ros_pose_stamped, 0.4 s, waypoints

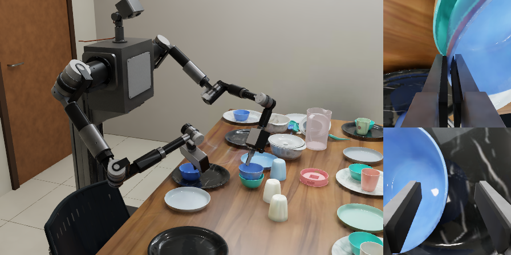R 386 -41 68, -1 51 -86, 83 -48 -29, 36. L 589 72 89, -23 -44 -87, 48 -83 29, 2. Camera 946 -1679 907, -32 88 -34, 94 34 0
right_pose: {position: {x: 0.3860, y: -0.0407, z: 0.0676}, orientation: {x: -0.851, y: -0.454, z: -0.120, w: 0.236}}
right_gripper: {position: 0.0362}
left_pose: {position: {x: 0.5885, y: 0.0722, z: 0.0892}, orientation: {x: 0.941, y: 0.222, z: -0.168, w: 0.192}}
left_gripper: {position: 0.0020}

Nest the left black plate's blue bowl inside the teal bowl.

right_pose: {position: {x: 0.3850, y: -0.0330, z: 0.0533}, orientation: {x: -0.851, y: -0.452, z: -0.114, w: 0.243}}
right_gripper: {position: 0.0351}
left_pose: {position: {x: 0.5882, y: 0.0727, z: 0.0689}, orientation: {x: 0.941, y: 0.221, z: -0.170, w: 0.190}}
left_gripper: {position: 0.0000}
